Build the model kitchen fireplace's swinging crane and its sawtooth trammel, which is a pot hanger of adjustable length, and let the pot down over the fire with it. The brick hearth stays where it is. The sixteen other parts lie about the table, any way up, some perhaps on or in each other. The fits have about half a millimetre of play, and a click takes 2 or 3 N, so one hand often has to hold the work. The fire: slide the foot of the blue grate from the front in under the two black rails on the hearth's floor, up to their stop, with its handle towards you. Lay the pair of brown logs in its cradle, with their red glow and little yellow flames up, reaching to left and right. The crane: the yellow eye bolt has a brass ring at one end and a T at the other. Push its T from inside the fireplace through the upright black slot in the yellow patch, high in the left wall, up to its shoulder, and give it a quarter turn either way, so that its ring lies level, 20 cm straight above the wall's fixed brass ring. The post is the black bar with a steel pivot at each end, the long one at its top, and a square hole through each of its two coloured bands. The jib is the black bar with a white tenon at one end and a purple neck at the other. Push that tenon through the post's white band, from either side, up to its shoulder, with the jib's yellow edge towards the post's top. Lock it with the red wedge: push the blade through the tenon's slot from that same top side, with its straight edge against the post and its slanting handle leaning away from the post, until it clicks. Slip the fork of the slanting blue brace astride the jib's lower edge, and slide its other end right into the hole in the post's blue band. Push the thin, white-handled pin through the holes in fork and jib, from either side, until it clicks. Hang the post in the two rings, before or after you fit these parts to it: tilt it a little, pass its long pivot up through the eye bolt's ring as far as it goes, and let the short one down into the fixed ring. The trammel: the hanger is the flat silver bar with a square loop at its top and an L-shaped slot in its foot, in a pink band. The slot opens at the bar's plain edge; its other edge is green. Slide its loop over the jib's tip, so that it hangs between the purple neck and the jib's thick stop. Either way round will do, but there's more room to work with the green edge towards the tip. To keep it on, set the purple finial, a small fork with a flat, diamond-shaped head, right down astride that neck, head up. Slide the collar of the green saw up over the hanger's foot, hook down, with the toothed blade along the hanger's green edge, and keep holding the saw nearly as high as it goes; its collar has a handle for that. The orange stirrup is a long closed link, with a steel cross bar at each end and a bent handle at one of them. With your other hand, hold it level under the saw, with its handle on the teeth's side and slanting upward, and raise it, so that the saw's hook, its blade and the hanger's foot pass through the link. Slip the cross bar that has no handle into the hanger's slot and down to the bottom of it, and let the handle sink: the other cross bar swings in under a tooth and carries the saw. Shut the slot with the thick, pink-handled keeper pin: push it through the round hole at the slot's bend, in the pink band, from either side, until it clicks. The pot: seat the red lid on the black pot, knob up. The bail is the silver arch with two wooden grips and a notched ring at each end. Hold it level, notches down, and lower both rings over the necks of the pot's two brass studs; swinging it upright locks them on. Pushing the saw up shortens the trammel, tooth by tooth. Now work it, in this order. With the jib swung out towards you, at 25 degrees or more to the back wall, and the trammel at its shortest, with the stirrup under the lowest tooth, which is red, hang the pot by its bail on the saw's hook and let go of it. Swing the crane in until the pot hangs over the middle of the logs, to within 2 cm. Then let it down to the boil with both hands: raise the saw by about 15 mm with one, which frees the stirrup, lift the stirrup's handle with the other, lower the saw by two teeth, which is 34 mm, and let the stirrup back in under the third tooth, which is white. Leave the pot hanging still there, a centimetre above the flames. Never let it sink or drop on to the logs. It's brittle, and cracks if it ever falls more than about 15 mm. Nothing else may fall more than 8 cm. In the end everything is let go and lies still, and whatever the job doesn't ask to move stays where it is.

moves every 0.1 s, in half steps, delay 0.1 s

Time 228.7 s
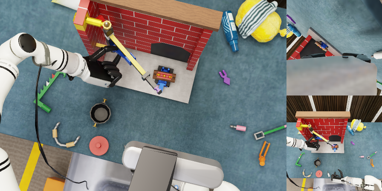C580 R506821258508554584419553474036e595742212 L483768330560513579530588463014e416693272

R435510462446496517500 L493500507
R441508469454494515500 L493500507
R447512480464494513500 L493500507
R450518485472494512500 L493500507
R468524494483496507500 L493500507
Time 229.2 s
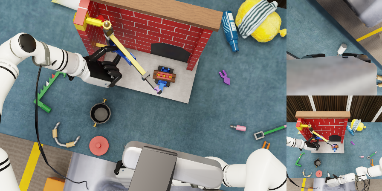C580 R491824250497586551413523456037e576727243 L483768330560513579530588463014e416693272

R482522504493496504500 L493500507
R493514504 L493500507
R496504501 L493500507
L493500507
L493500507
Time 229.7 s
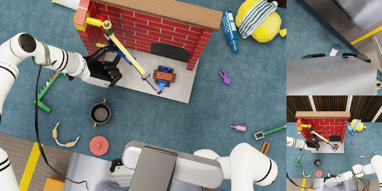C580 R488827250494589545414518453037e568729247 L483768330560513579530588463014e416693272

L493500507
L493500507
L493500507
L493500507
R499512506 L493500507
R498524513 L493500507
R499528515 L493500507
R496524513 L493500507
R498518511 L493500507
R499510506 L493500507
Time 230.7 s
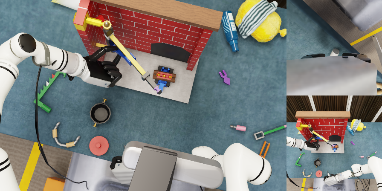C580 R487832253494589545414518453037e565733248 L483768330560513579530588463014e416693272

R499510504 L493500507
R497512505 L493500507
R497514507 L493500507
R499508504 L493500507
R500504502500500500495 L493500507
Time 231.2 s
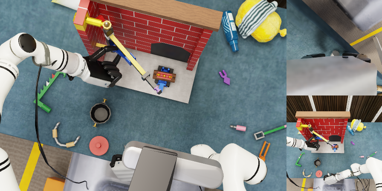C580 R487835254494589545414518453037e563735248 L483768330560513579530588463014e416693272

R500502502500500500495 L493500507
R500502502500500500489 L493500507
R500504502500500500491 L493500507
R500504502500500500488 L493500507
R498504500500500500492 L493500507
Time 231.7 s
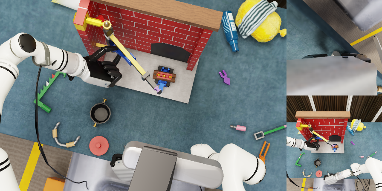C580 R487836254494589546414518453026e563736248 L483768330560513579530588463014e416693272

R500502500500500500479 L493500507
R500500500500500500483 L493500507
R500500502500500500486 L493500507
R500500502500500500486 L493500507
R500500500500502500486 L493500507
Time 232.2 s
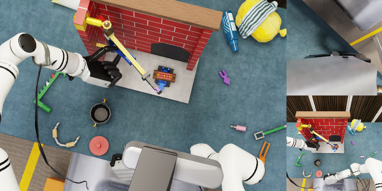C580 R487836255494589546414518453018e563736248 L483768330560513579530588463014e416693272

L493500507
L493500507
L493500507
L493500507
L493500507
L493500507
L493500507
L493500507
L493500507
L493500507
R502480502 L493500507
R502462502 L493500507
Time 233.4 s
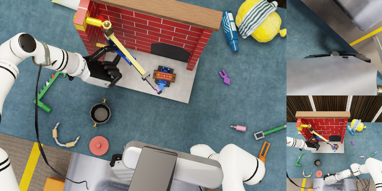C580 R487836254494589546413518453018e563735247 L483768330560513579530588463014e416693272

R510440520513492495490 L493500507
R520430537527484491490 L493500507
R535422564544478483490 L493500507
R545420581555472479490 L493500507
R549422594561470478490 L493500507
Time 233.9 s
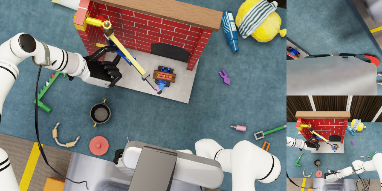C580 R492820264494576565422537450018e567719249 L483768330560513579530588463014e416693272

R548426597563470477490 L493500507
R546426599563470477490 L493500507
R544426599563470477490 L493500507
R540424600565468477490 L493500507
R538422600564470475490 L493500507
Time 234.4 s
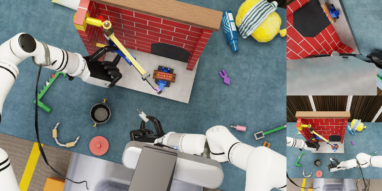C580 R504802288482532593447576463018e571702245 L483768330560513579530588463014e416693272

R532420600565470477490 L493500507
R529418596563470477490 L493500507
R527418593563472477490 L493500507
R522414589565470477490e527508484 L493500507
R516414582563470479490 L493500507
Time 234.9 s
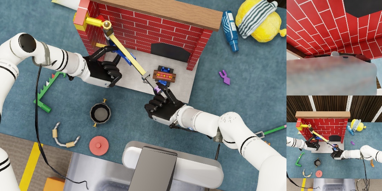C580 R510782311456484588471596502018e576698241 L483768330560513579530588463014e416693272

R513414577565470479490 L493500507
R503416569563470479490 L493500507
R498420560561470480490 L493500507
R491428547555474481490 L493500507
R487438537550476484490 L493500507
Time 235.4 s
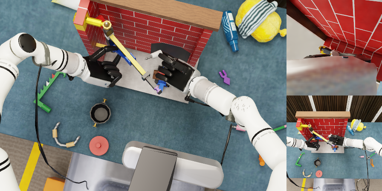C580 R512761328428455553483585550018e581703239 L483768330560513579530588463014e416693272

R487464519527486493490 L493500507
R497488507506498501490 L493500507
R497504496 L493500507
R498502498 L493500507
L493500507
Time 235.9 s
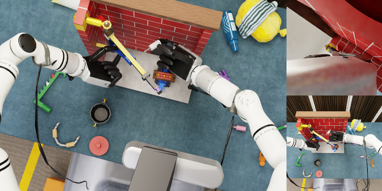C580 R510754331422451539483576562018e582707239 L483768330560513579530588463014e416693272

R496502499 L493500507
L493500507
L493500507
L493500507
L493500507
L493500507
R488486502513492495490 L493500507
R478470504527484491490 L493500507
R478472500523488493490 L493500507
R480484492513496495490 L493500507
R486496491 L493500507
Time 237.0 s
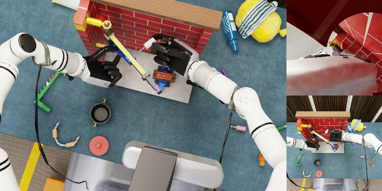C580 R506750331417450526481568571018e582710240 L483768330560513579530588463014e416693272

R495498497 L493500507
R505500503 L493500507
R504500501 L493500507
L493500507
L493500507
L493500507
L493500507
R498498498497498505490 L493500507
R493496495493498507490 L493500507
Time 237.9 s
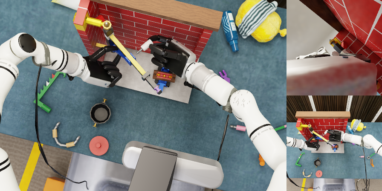C580 R505750330417450525481567571018e582710239 L483768330560513579530588463014e416693272

R490498492493498507490 L493500507
R488500490495498505490 L493500507
R488500490 L493500507
R490500492 L493500507
R491500494 L493500507
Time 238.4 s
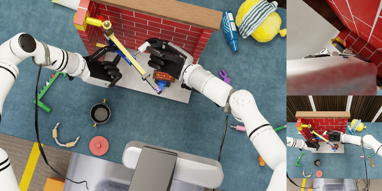C580 R502750328419448526477569569017e582710240 L483768330560513579530588463014e416693272

R491500494 L493500507
R488500490 L493500507
R485500487 L493500507
R500500500500500500490 L493500507
R500500500 L493500507
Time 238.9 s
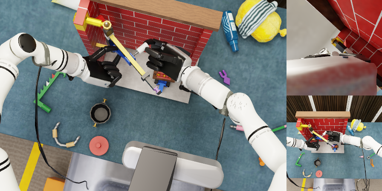C580 R502749328419448527479569569017e582709239 L483768330560514579530588463014e416693272

L494500509
L494500509
L493500507
L493500507
L496500503
R500502498496500503490 L502500500500500500490
L503500495
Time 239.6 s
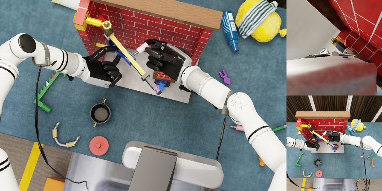C580 R502749328419448527478569569017e582709239 L483768330559513579530588463014e416693272

L503500495
L503500495
L504500497
L502500498
L501500496
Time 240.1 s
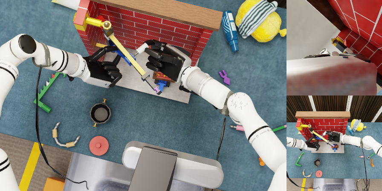C580 R502750327419447527478570568017e582709239 L483768330559513580530588463014e416692272

L503500495
L504500497
hold
L504500497
L503500495
L501500496
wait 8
R498500498
hold
hold
hold
R491500494
R490500492
R490500492
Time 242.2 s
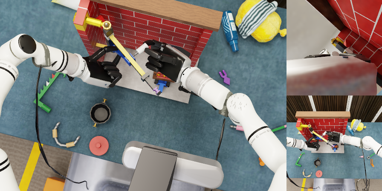C580 R501749327420447528478570568017e582709239 L483768330559513580530588463014e416692271

R491502494
R491502494
R490502492
R488502492
R488502490
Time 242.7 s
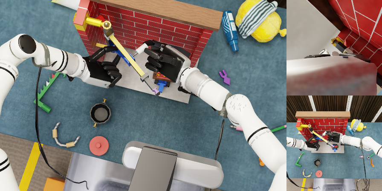C580 R501749327420447529478570568017e583709239 L483768330559513580530588463014e416692271

R488500490
R488502490
R488502492
R488502492
R488502490
R488502490
R488502490
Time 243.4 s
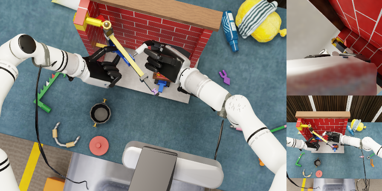C580 R501749327420447529479570568017e583709239 L483768330559513580529588463014e416692271

R488502490
R488502490
R488502490
R488502490
R488502490
R488502490
R488502490
R500500500500500500490
hold
R500500498
R501498496
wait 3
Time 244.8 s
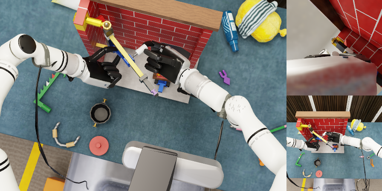C580 R501749327420447529479570568017e583709238 L483768330559513579529588463014e416692271

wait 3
R500500500500502502490 L498500502
R502502498501506504490 L496498503
R500502500 L496498503
L497500505
L497500505
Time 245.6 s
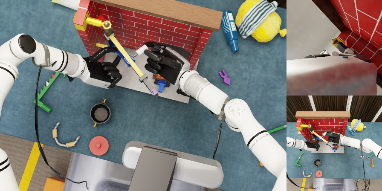C580 R501749326422446531479569569017e584710238 L484768330560514579530588462014e416692272

L497500505
L496498503
L496498503
L496500503
L496500503
L496498503
L496498503
L496498503
L496498503
L496500503
L496500503
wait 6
R500500498
hold
hold
hold
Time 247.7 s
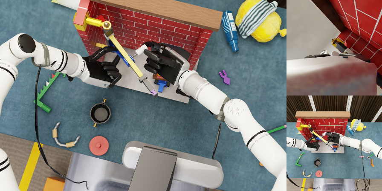C580 R501749326422446531479569569017e584710238 L483768330559514579530588463014e416692272

R492500491
R490500490
R490500490
R490500492
R490500492
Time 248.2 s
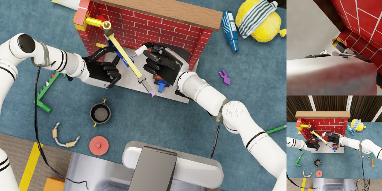C580 R501749326422446532480569570017e584710238 L483768330560514579530588463014e415692272

R490500492
R490500492
R488500492
R488500492
R488500490
R488500490
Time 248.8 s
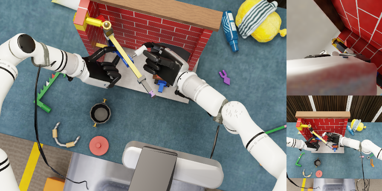C580 R501749326422446532481569570017e584710237 L483768330560514579530588463014e415692272

R488500490
R488500490
R488500490
R488500490
R488500490
R488500490
R488500490
R488500490
R488500490
R500500500500500500490
hold
R500500498
R502498498
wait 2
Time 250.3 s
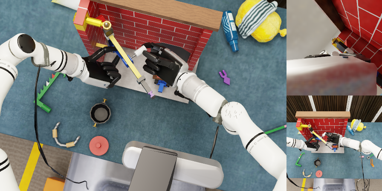C580 R500749325422446532481569570017e584710237 L483768330560514579530588463014e415692272

hold
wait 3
R502500498498502502490
R504502497497506505490 L498500500
hold
hold
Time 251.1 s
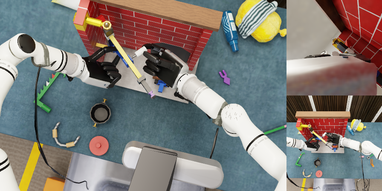C580 R501749325424445534481569569017e585710237 L483768330560514579530588463014e415692272

hold
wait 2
R496500499
R496500499
R498500498
hold
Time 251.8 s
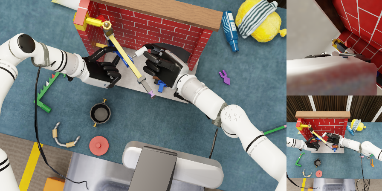C580 R501749325424445535481570569017e585710237 L483768330559514579530588463014e415692272

R488500492
R486500491
R486502491
R486500491
R486500491
R488502490
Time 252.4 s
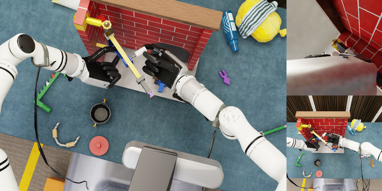C580 R501749325425445536482570570017e585710237 L483768330560514579530588463014e415692271

R488500490
R486502491
R486502491
R486500491
R486500491
R485500489
R484500489
R484502489
R485502489
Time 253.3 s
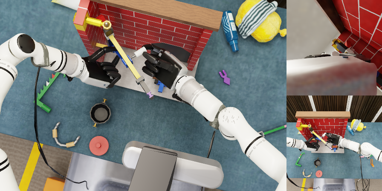C580 R500749325425445537483570570017e585710237 L483768330560514579530588463014e415692271

R485500489
R485502489
R484502489
R484502489
R484502489
R500500500500500500490
hold
R500500498
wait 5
R500500500500498500490 L500500498
R500500500498496498490 L499500496
hold
hold
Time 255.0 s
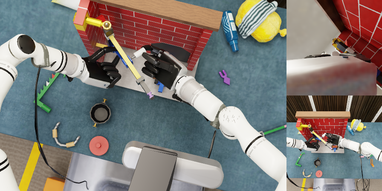C580 R500749324425445536482570569017e585710237 L483768330559513579530588463014e415692271

hold
hold
hold
R500500498
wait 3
R489500494
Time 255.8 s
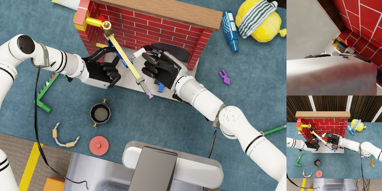C580 R500749324424446536482570569017e585709237 L483768329559513579530588463014e415692271

R486500491
R486500491
R491500494
R489500494
R488500492
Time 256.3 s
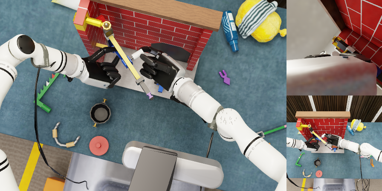C580 R499749323424446536482570569017e585709237 L483768329559513579530588463014e415692271

R488500492
R486500493
R486500493
R486500491
R486500491
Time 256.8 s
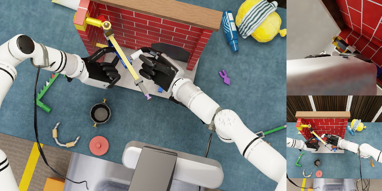C580 R498749323425446537483570569017e585709237 L483768329559513579530588463014e415692271

R486500491
R486500491
R484500491
R484500491
R484500491
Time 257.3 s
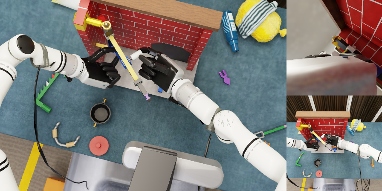C580 R498749323425446537483570569017e585709237 L482768329559514579530588463014e415692271

R484500491
R484500489
R484500489
R482500489
R500500500500500500490
hold
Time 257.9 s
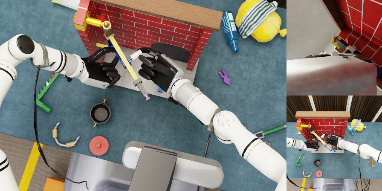C580 R498749322425446538484570569017e585709237 L482768329559514579530588463014e415692271

R500500498
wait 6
R498500498
hold
hold
hold
R491500494
R491500494
R491500494
R491500494
R491500494
R491500494
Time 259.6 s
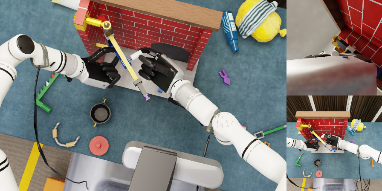C580 R498749322425446538485570569017e585709237 L482768329559514579530588463014e415692271

R491500494
R491500494
R491500494
R491500494
R491500494
R489500494
R489500494
R489500494
R500500500500500500490
hold
R500500498
R500500498
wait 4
R498500498 L504498501
R495498497 L506494501
R493498495500498500490 L509492502502500498490
R491498496 L511490504
R491500494 L511490504
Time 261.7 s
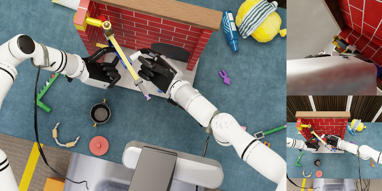C580 R497749322425446538485570569017e585709237 L483768329559514580530588463014e415692271

R489500494 L513488504
R491500494 L513488504
R489500494 L513488504
R486500493 L513488504
R484500491 L513488504
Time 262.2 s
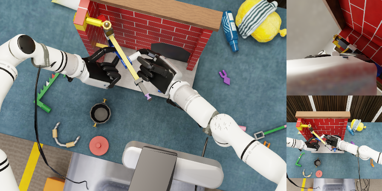C580 R497749321425446538485570570016e585709237 L483768329559514580529588463014e415692271

R486500491 L513488504
R486500491 L513488504
R486500491498494502490 L513490504
R486500493498494502490 L513490504
R486500493 L513488504
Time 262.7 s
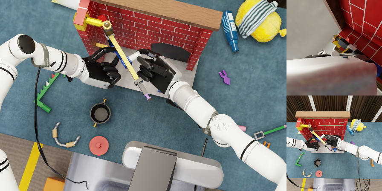C580 R497749321425446538485570570016e585709237 L483768329559514580529588463014e415692271

R486500491 L513488504
R486500491 L513490504
R486500491 L513490504
R486500491 L513488504
R486500491 L513488504
R488500492 L511488504
R490498492 L511488504
R490498492 L511488504
R490498492 L511488504
R493498493 L507492503
R497500496500498500490 L502494500502500498490
R500500498 L500496500
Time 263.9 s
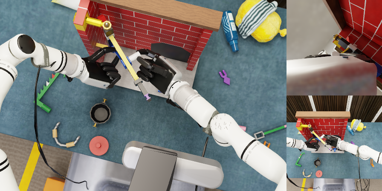C580 R497749321425446538484570569016e585709237 L483768329559514579529588463014e415692271

R502500502500502500490 L498498498500500500490
hold
hold
hold
hold
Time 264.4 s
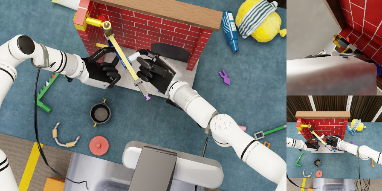C580 R497749321425446538485570569016e585709237 L483768329559514580530588463014e415692271

R500500502500500500514
hold
hold
R502500502500500500493
R502500502500500500493
hold
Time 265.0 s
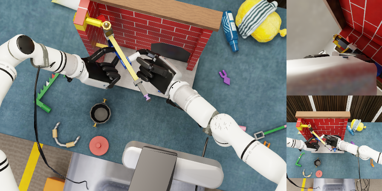C580 R496749321425446538484570569020e585709237 L482767329559514580530588463014e415692271

hold
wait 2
R502500500500500500511
R502502500500500500511
R502502498500500500513
R502502498500500500512
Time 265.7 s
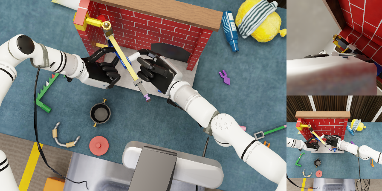C580 R497749321425446538484570569022e585709236 L482767329559514579530588463014e415692271

R513510491500500500508
R524518485
R531524482
R531524480
R532530475496500501500
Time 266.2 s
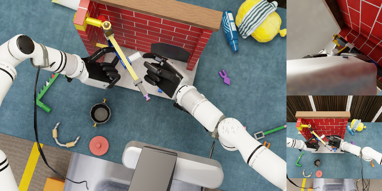C580 R503753319425446538485570570029e589712233 L482767329559514579530588463014e415692271

R531538471492502502500
R515542473481504508500
R502546477472506512500
R494546481470504514500
R497546486472502514500
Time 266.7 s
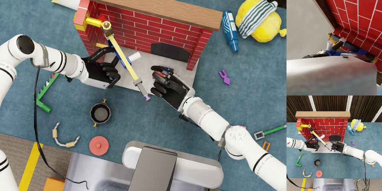C580 R508763313430448549483579559029e592714229 L482767329559514579530588463014e415692271

R500538490480502512500
R498528490487500509500
R499514494493500504500
R500506498
hold
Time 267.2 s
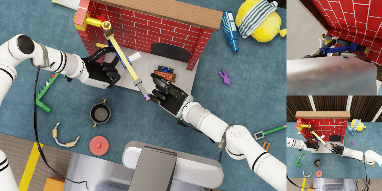C580 R508770311434451556478585548029e591715230 L482767329559514579530588463014e415691271

hold
hold
L502500502500494500490
L502500502500488500490
L505500503500482500490
L505500503500480500490
